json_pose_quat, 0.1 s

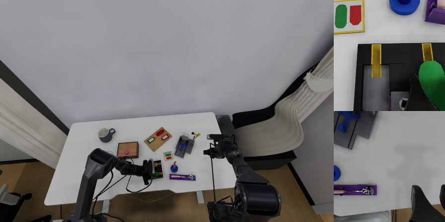R 268 -340 232, 24 -3 -97, -11 -99 0, 24. L 254 12 37, 3 -63 -78, -100 -6 1, 35. Camera -44 -66 1058, 61 -4 -79, -9 -100 -2
{"right": {"position": [0.268, -0.340, 0.232], "rotation": [0.007, 0.991, -0.054, 0.124], "gripper": 0.024}, "left": {"position": [0.254, 0.012, 0.037], "rotation": [0.230, 0.688, -0.644, 0.241], "gripper": 0.035}}

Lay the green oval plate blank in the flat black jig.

{"right": {"rotation": [0.008, 0.991, -0.053, 0.124]}, "left": {"position": [0.252, 0.010, 0.045], "rotation": [0.231, 0.688, -0.645, 0.240]}}
